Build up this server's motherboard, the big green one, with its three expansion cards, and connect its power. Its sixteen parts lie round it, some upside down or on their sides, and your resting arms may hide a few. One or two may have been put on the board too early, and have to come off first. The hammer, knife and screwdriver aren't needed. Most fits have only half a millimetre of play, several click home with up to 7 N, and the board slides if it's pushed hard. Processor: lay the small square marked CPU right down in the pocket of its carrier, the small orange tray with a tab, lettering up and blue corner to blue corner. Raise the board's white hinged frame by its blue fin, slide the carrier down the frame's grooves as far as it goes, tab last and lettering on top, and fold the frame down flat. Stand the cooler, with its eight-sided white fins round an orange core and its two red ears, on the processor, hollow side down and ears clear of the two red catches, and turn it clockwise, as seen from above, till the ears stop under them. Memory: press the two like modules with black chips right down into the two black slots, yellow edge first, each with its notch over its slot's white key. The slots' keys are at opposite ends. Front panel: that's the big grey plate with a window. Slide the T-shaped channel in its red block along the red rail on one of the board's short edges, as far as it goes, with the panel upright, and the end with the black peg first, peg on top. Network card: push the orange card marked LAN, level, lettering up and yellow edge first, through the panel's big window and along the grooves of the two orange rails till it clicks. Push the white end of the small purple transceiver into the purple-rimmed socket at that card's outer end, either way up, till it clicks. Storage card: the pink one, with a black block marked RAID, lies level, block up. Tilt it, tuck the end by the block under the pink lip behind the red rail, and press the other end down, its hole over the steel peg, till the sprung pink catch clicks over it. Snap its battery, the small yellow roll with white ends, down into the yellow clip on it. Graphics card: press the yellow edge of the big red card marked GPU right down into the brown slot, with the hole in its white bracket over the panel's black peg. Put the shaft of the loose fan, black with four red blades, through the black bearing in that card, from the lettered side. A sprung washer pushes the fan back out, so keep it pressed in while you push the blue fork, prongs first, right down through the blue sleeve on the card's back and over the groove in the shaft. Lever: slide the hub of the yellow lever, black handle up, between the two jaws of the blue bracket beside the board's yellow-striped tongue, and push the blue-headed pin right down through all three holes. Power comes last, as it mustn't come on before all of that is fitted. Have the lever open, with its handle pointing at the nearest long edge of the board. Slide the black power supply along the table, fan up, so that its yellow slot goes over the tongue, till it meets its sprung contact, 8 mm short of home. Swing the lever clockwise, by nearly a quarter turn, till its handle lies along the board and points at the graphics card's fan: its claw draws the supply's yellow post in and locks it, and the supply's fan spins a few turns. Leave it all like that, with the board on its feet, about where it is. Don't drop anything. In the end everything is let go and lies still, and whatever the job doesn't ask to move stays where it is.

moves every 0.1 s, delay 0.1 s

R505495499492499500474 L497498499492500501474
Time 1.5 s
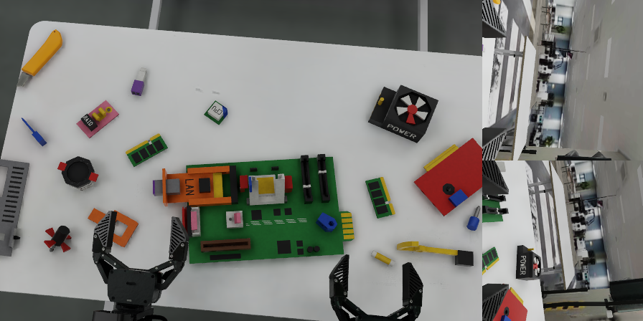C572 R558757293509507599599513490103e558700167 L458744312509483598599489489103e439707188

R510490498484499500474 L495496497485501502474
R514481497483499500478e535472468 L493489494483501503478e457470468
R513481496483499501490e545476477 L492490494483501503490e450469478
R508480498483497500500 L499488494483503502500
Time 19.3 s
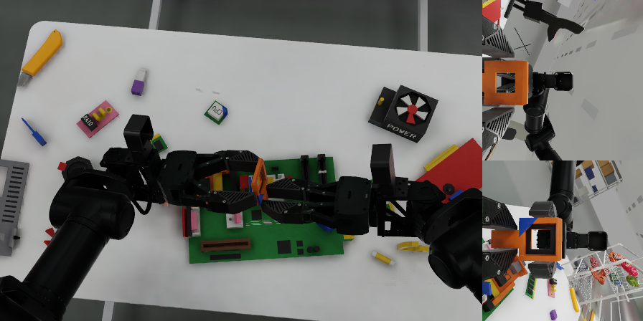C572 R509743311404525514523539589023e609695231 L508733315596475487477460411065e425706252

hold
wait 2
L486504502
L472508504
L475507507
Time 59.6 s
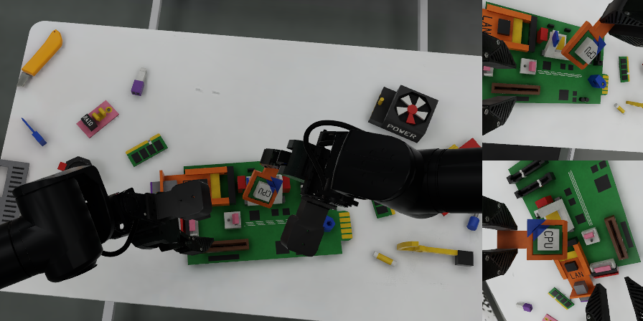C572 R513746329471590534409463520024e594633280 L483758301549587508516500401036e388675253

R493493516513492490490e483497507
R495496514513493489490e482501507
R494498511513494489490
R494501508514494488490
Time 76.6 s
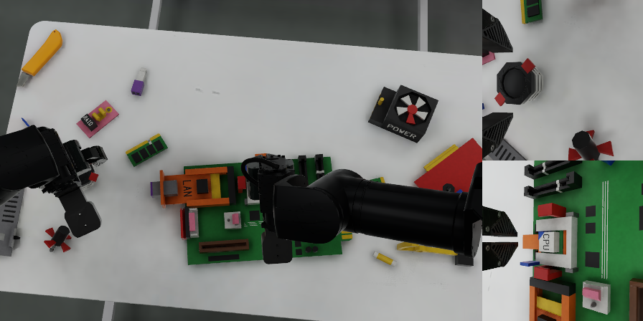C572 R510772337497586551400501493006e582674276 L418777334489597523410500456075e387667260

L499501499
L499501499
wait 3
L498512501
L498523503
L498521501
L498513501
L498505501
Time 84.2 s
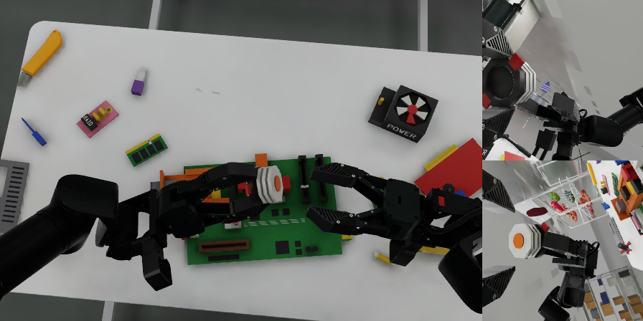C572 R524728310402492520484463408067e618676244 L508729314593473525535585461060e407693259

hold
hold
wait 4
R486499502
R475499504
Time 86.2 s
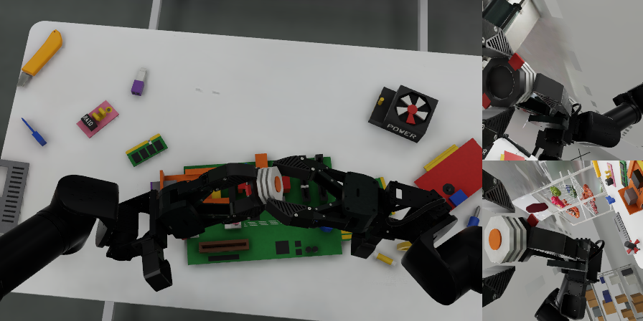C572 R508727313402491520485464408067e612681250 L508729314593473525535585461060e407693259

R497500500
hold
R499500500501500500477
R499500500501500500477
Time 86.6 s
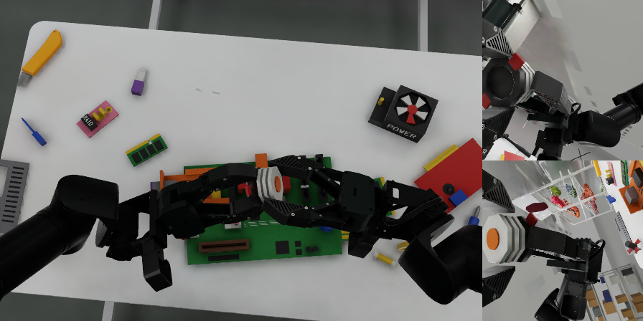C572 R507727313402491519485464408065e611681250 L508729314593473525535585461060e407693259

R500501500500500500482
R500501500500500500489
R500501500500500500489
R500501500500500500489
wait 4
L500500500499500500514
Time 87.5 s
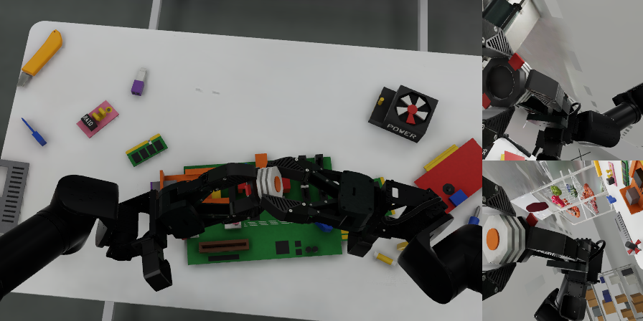C572 R507727313402491519485464408056e611681250 L508729314593473525535585461060e407693259

L500500500499500500513
L500499500500500500511
hold
hold
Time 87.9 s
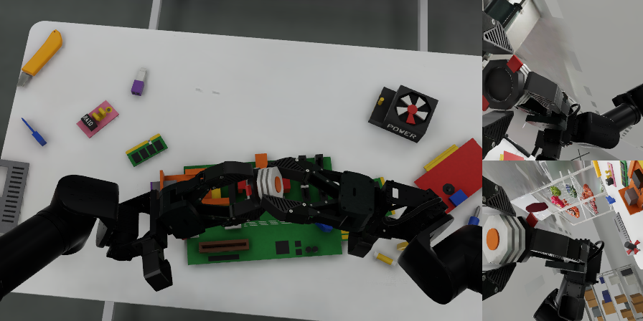C572 R507728313402491520485464408056e611681250 L508729314593473525536585461071e407693259

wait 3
L486504497
L472508493
L476510495
L476510494
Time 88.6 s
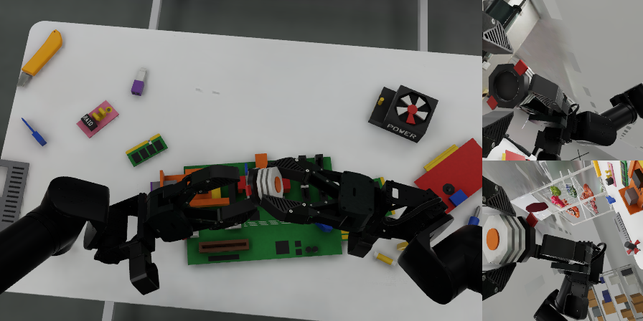C572 R507727313402491520485464408056e611681250 L502730312593472525536585461072e405692258

L471509491
L468513492
R500506502501499494490 L468508497
R500512504502497489490 L465504501
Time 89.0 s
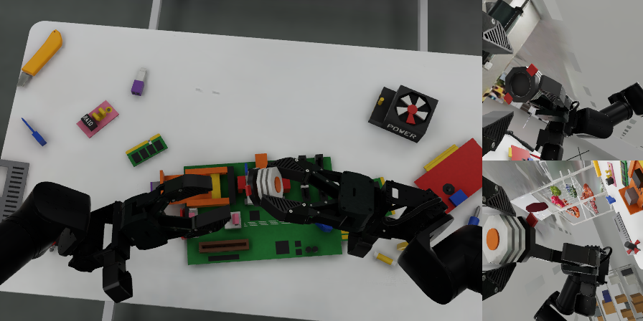C572 R506728313402492519485464408056e611681251 L491733309593472525536585461072e402690257

R502511507502497489490 L466502505
R502514510503497487490 L481502504
R502519510503496484490 L495501501
R502518511504496483490
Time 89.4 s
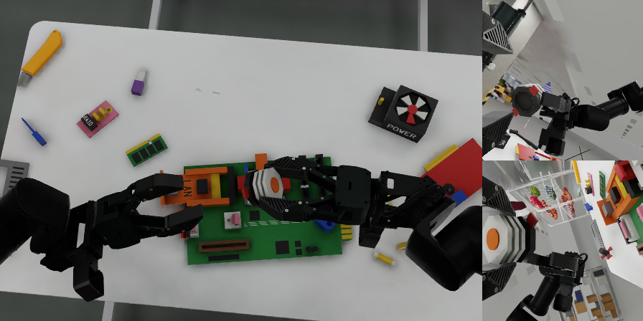C572 R506735315401510514484470406056e611676254 L481734310593473525536585461072e401689257

R501518511504496483490
R500518510503496483490
R500517510504496483490
R500516510504495483490
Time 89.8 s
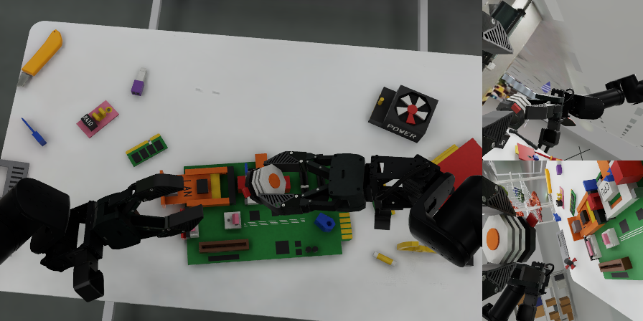C572 R507744318406534510482478404056e611670260 L481734310593473525535585461072e401689257

R500518510503495483490
R500518511504495483490
R500518510504496483490
R501518511504496483490
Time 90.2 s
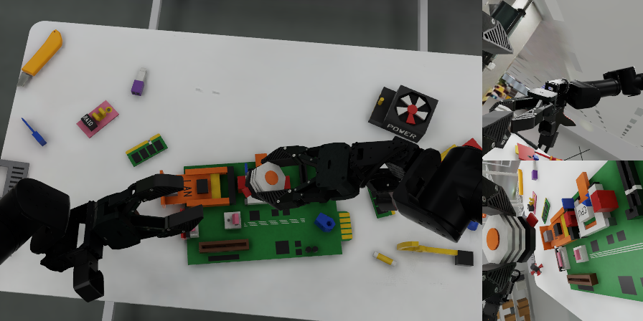C572 R508752322417556506484487402056e606664267 L481734310593473525535585461072e401689257

R500518510503495483490
R501518511503495483490
R502518512504496482490e478494515
R502519511504496483490e476496515
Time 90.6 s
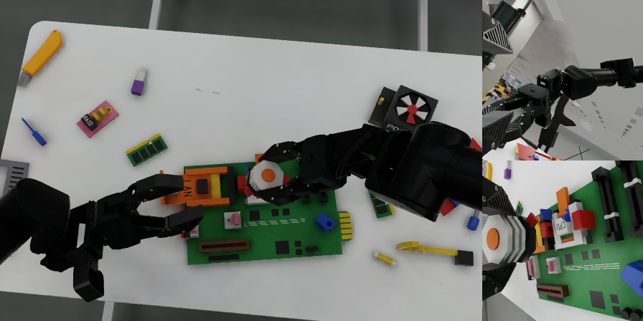C572 R508761325433575503489494401056e599660274 L481734310593473525535585461072e401689257

R498515510503496486490
R500511509503497490490
R502510507502499494490
R503511504501500497490
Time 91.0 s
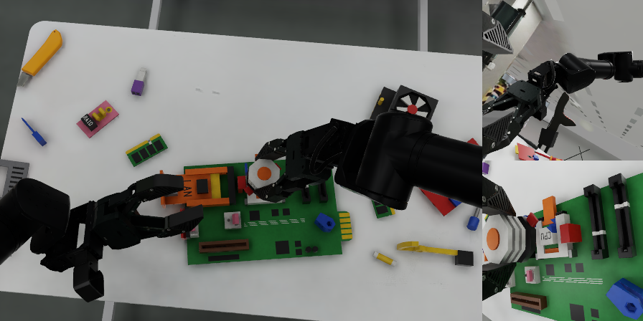C572 R507767327447585503493499400056e590659279 L481734310593473525535585461072e401689257

R502510503
R502510501
R501509501500500499490
R501509501
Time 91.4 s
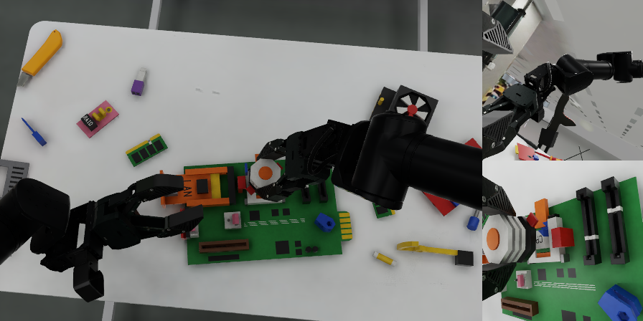C572 R508770328449586503493500400056e588661279 L481734310593473525535585461072e401689257

R500508500500500498490
R501507500
R501504501
R502502502
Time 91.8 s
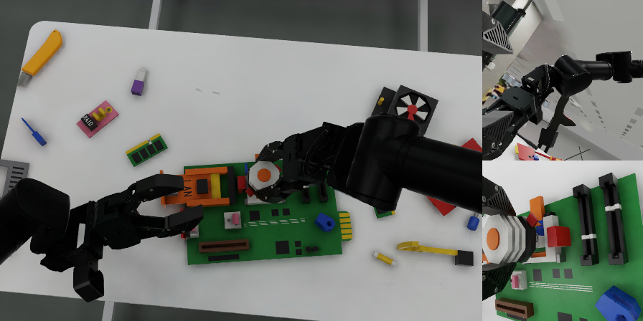C572 R508773328450587503494500400056e586662279 L481734310593473525535585461072e401689257

hold
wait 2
R501503500
R500504500
R500508499
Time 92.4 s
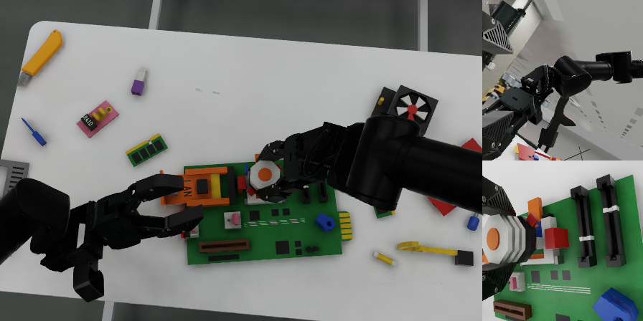C572 R508773328450587503493500400056e586662279 L481734310593473525535585461072e401689257

R500509500
R501507499
R501506500
R500507500
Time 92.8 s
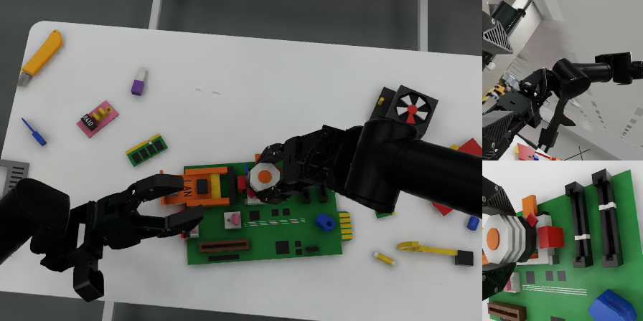C572 R508776328450587504493500400056e585664279 L481734310593473525535585461072e401689257

R501508499
R501507499
R500503500
hold
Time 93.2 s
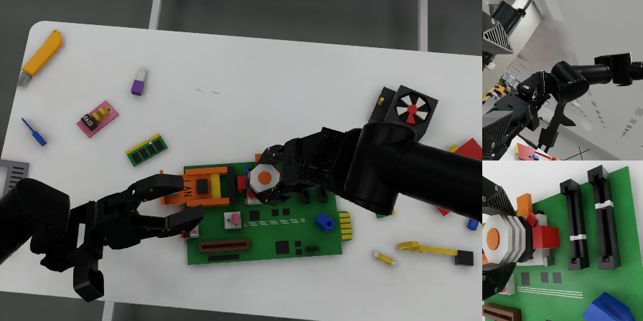C572 R508778328450587504493500400056e584666279 L481734310593473525535585461072e401689257

R501501500500500500514
hold
hold
R501501500499500500494
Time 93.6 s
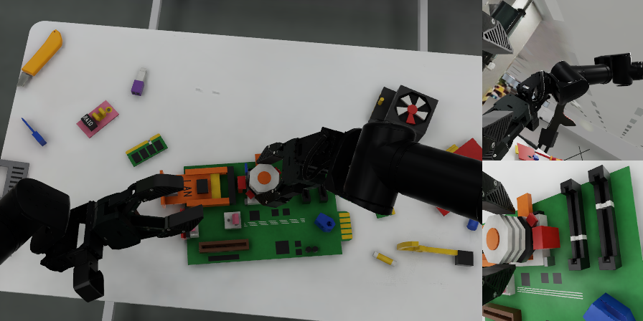C572 R508778329450587504493500400066e584666279 L481734310593473525535585461072e401689257

R501501500499500500490
R499500500500500500492
hold
hold
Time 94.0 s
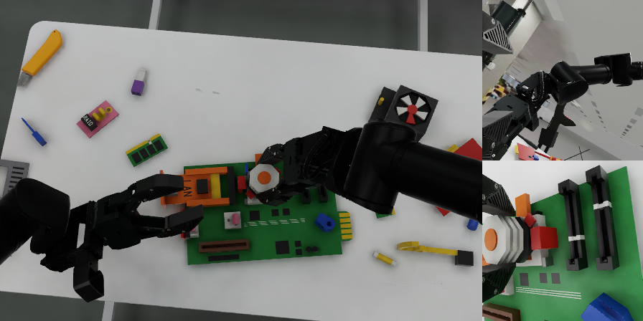C572 R508779328450587503493500400059e584666279 L481734310593473525535585461072e401689257

hold
hold
R500500501500507500500
R501500501500514500500
R500499499500516500500
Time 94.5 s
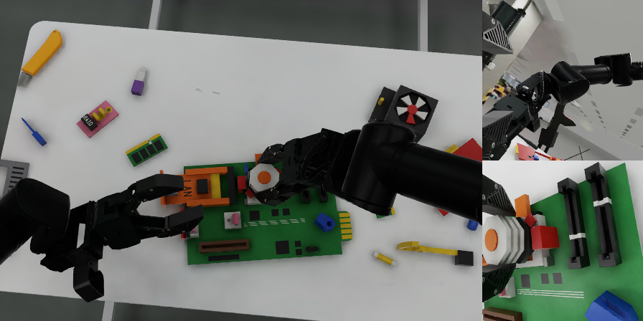C572 R508779329451587507486500401059e584666278 L481734310593473525535585461072e401689257

R500499499500516500500
R499499499500515501500
R500499499500514501500
R500500499499512500500
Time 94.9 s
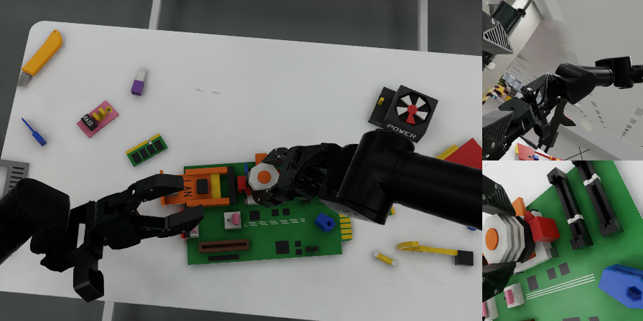C572 R508779329454587518464501407059e588667277 L481734310593473525535585461072e401689257

R499500499499509500500
R499500500500508500500e504509494
R500500499500508501500e505509493
R500500499500509501500
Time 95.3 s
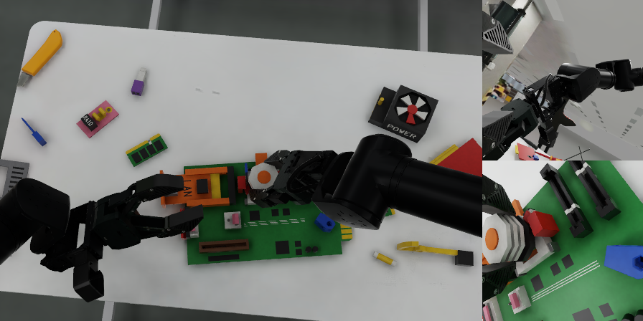C572 R508779330457587524452501412059e589670275 L481734310593473525535585461072e401689257

R501500499500509500500
R500500499500508500500
R500500499499508500500
R500500500499508500500
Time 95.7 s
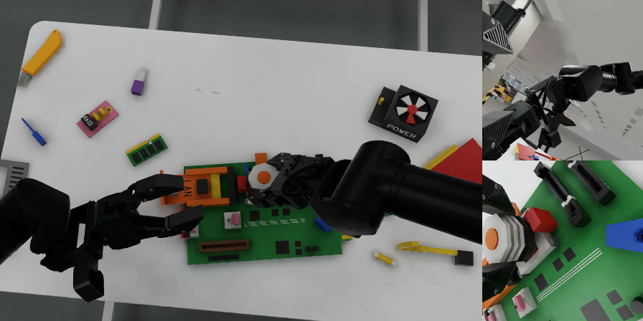C572 R508779330460587530441501419059e590672273 L481734310593473525535585461072e401689257

R500500500500508501500
R500500500500508501500
R500500499500508500500
R500500499500508500500
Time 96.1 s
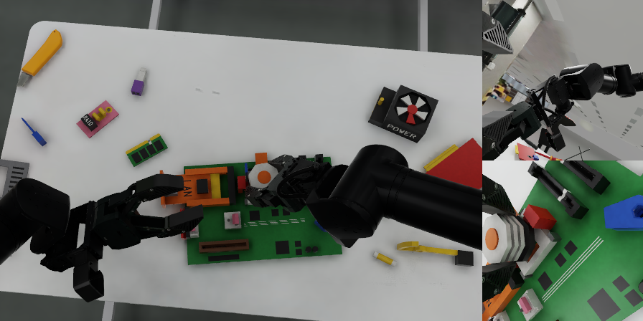C572 R509779330464587534432500427059e590674272 L481734310593473525535585461072e401689257

R500500499500508500500
R500500499500509500500
R500500500500509501500
R500500500500505501500
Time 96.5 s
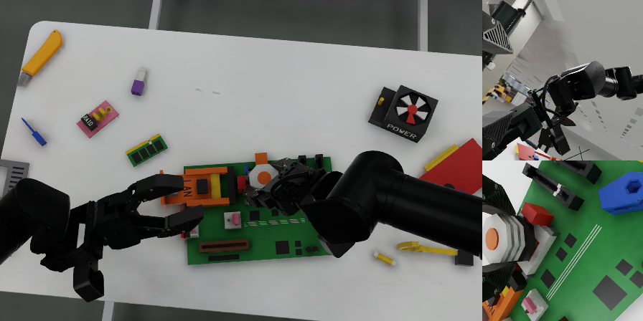C572 R509779330469587538424501436059e590676271 L481734310593473525535585461072e401689257

hold
hold
hold
R501500500500500500511 L496506506494497504500
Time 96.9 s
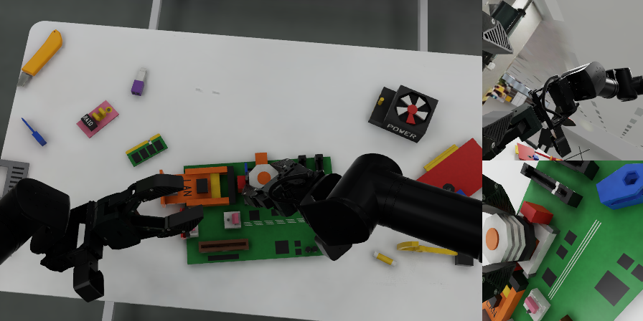C572 R509779330469587539422500438059e590677270 L481734310593473525535585461072e400688257

R501500500500500500511 L493511511489494508500
R504489495500500500509 L490513511487492509500
R508478490 L492512510487492509500
R510469489 L493512507487494509482
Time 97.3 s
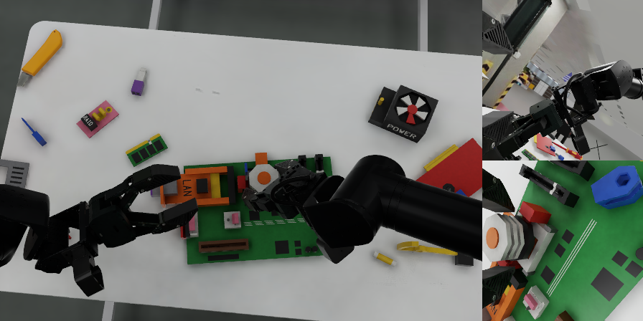C572 R510776328469587539422500438069e592676270 L478738315592488537531582451072e395685253

R510466490 L493511506488494508482
R507474493 L496508504492496505486
R503487498 L496509504491496506495
R501496500 L494511509488493508500
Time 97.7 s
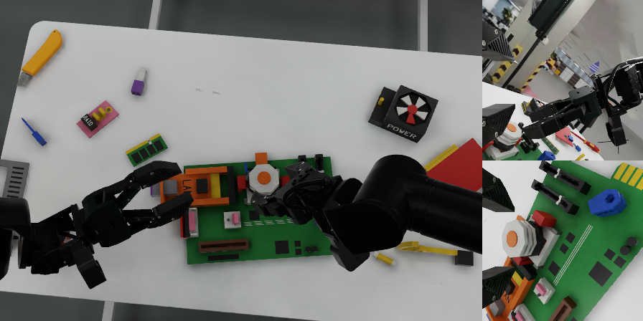C572 R513766324469587539422500438069e600672268 L476742319589504545526577441055e389680249

L492511509487492509500
L494511508487493509500
L494511509487493509500
L494509510487493509500
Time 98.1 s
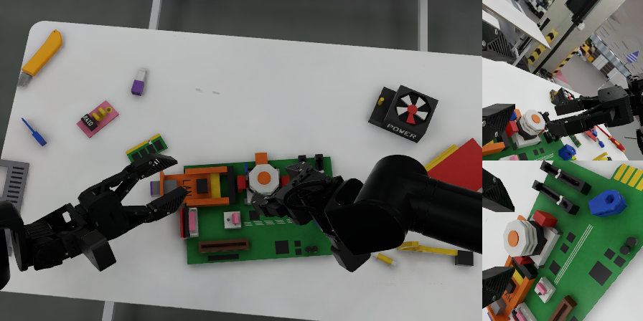C572 R513766324469587539422500438069e600672268 L472748324581526553524568430055e384673246

L495509510487493509500
L495508511488493509500
L495507513488493508500
L494506514488493508500
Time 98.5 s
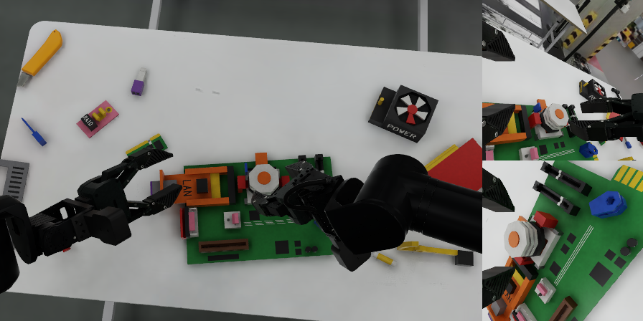C572 R513766324469587539422500438069e600672268 L468754328570547554523556420055e381667246

L494507515488493509500
L494506515489492509500
L496506515489492509500
L497506514488493508500
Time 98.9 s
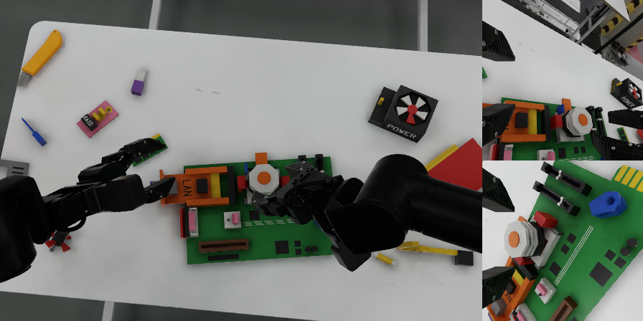C572 R513766324469587539422500438069e600672268 L464759332555567550526543414055e382666248

L497505516488493508500
L495506517489493509500
L497506517489493509500e517515520
L495507517488492509500e521516523
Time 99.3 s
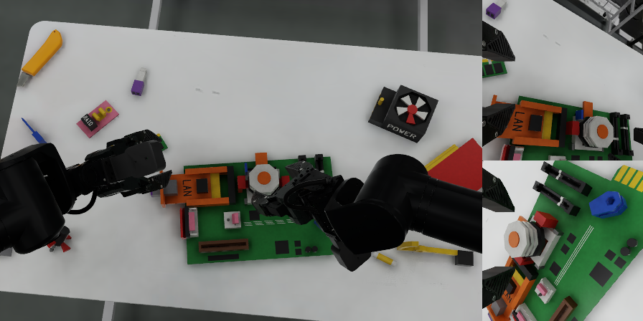C572 R513766324469587539422500438069e600671268 L461764336540582541530530410055e386669256

L494507518489492508500
L493508517488492509500
L492508517488492509500
L494509516488492509500
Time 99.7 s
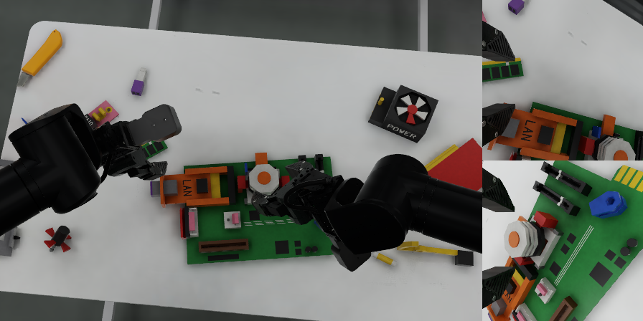C572 R513766324469587539422500438069e600671268 L458769341524593528537517409055e396674266

L492510516488492510500
L493510516488492510500
L491510516488492510500
L490511516488491510500
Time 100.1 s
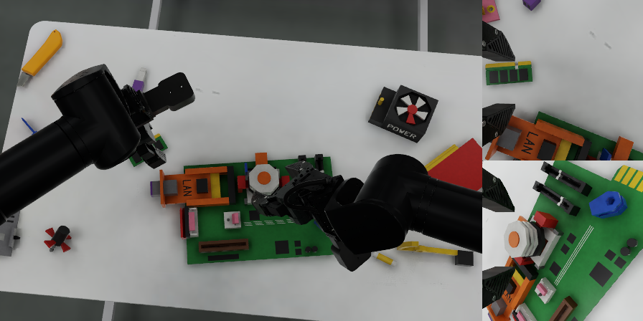C572 R513766324469587539422500438069e600671268 L455773346509599511546506411055e411675279

L493506512493495506500
L496507507498498503500
L495511504499499502500
L499513501
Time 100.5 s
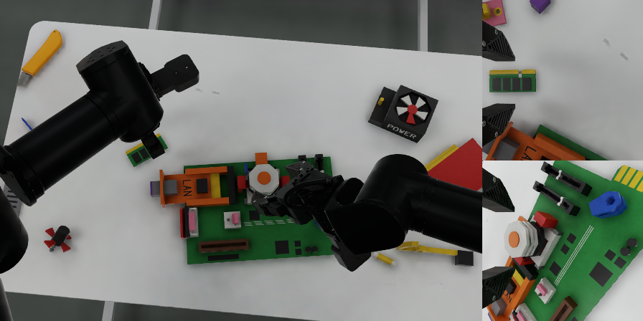C572 R513766324469587539422500438069e600671268 L453777350502600502551501414055e423675286

L499511500499499501500
L499509501
L500508501499499501500
L499509500
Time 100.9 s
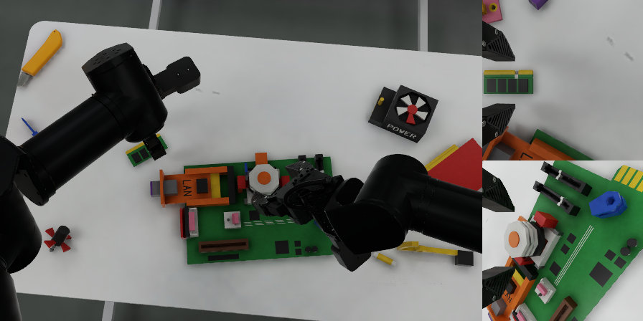C572 R513766324469587539422500438069e600671268 L452781350501600501552501415055e426676286

L499509501
L499507500499500501500
L499503500
hold
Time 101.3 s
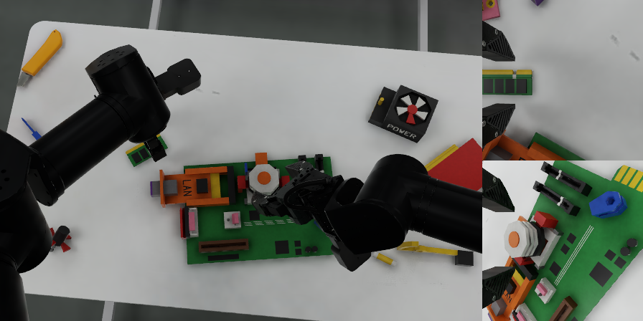C572 R513766324469587539422500438069e600671268 L452783350500600500553500415055e429677287

L500499502
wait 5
L499511500
L499521500
L498521497
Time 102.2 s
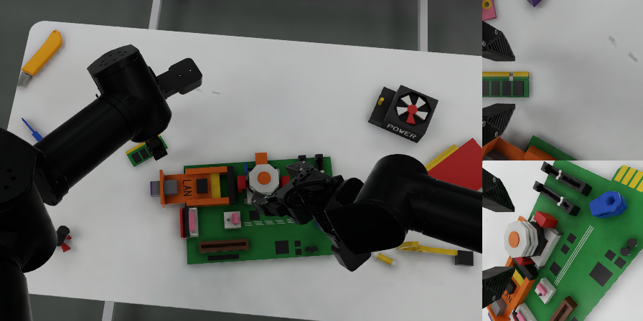C572 R513766324469587539422500438069e600671268 L452785351500600500552500415055e431678287

L498514497
L499506498
L500503498
L500501499500500500471
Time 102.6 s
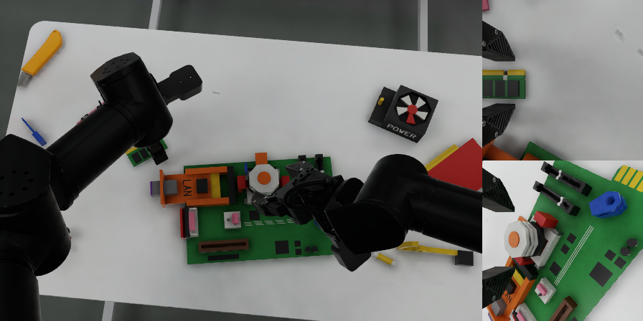C572 R513766324469587539422500438069e600671268 L452790350500600500552500415055e434680286

L500501499500500500471
L500501499500500500478
L501501498500500500490
L501501499500500500490
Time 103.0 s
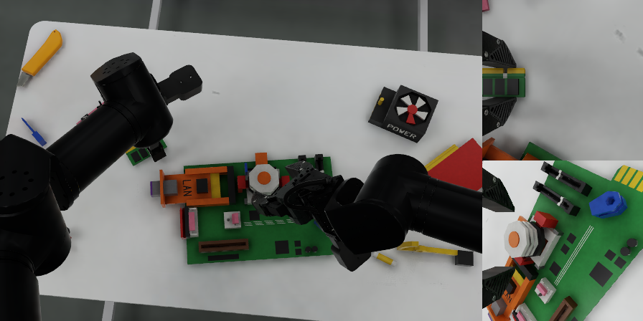C572 R513766324469587539422500438069e600671268 L452790351499600500552501415037e434680286

L501501499499500499490
L500490499
L500478499
L500465502
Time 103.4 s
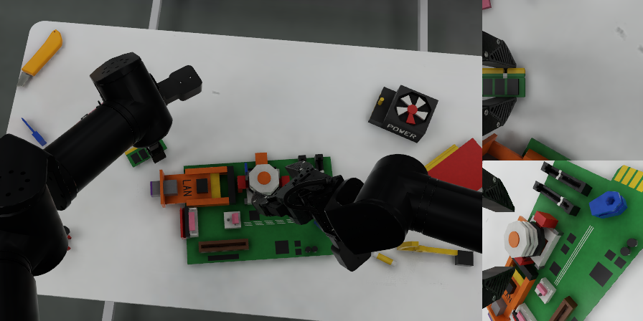C572 R513766324469587539422500438069e600671268 L452788349500600499553499415037e433679286

L502459504
L503473504
L502490504
hold
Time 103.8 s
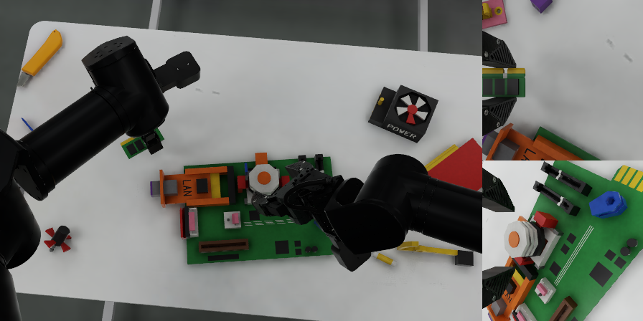C572 R513766324469587539422500438069e600671268 L452777350500600499552499415037e426674287

hold
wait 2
R498486499499502501460 L506496497499497497490
R497471497499504503460 L512493493497495493490
R495462500500505504460 L516492493496494491490
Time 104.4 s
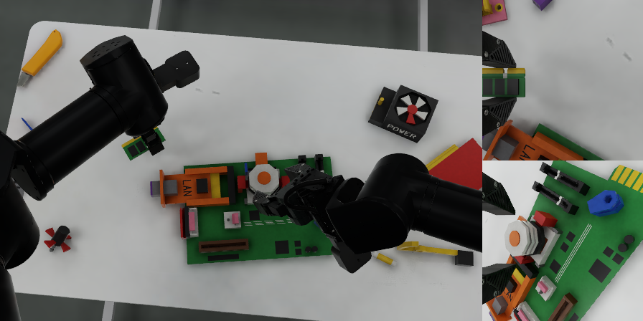C572 R513762323469587539420499439053e601671267 L454776349503600498554497416037e425674287

R494467497498509506478 L519490490495493489490
R491471494497513509489 L523487488494491486490
R491482492496515511500 L525484487494490486490
R491491490496515511500 L526483487494491486490
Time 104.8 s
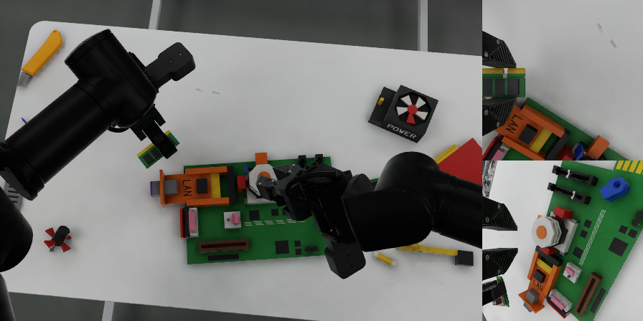C572 R511749322467585541413489452022e605669265 L462772344520598491562480424037e423674286

R492496490496515510500 L528483487494491486490
R491498489495515510500 L526483486494491486490
R491501488495515510500e502523481 L527483486494491486490
R491503488495515510500e500524480 L526484487494491486490
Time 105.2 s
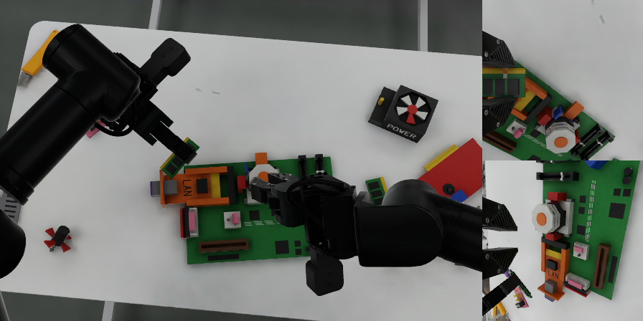C572 R508747319464582544407474473021e608675259 L473765338541590486565461435037e419676283

R489504487495516511500 L525485487494491486490
R489504487495516511500 L524486487494490486490
R486501482495514510500 L522488488494490486490e490508489
R483496479495514510500 L521490488494491486490e490507489
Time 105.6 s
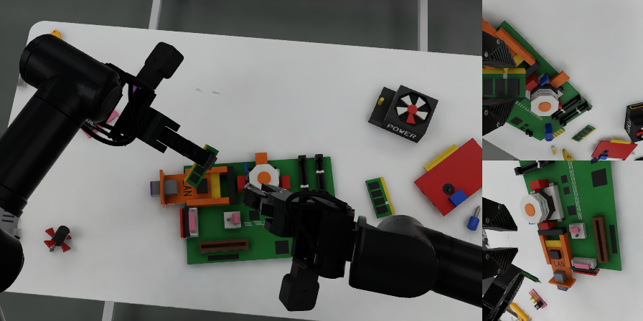C572 R504748315463580548408460497021e607683252 L484759332560579486563442448037e417681279

R486496485497508507500 L508497494497495493490
R493500492499502503500 L509499494496494492490
L514496494495493490490
L509499494496494493490
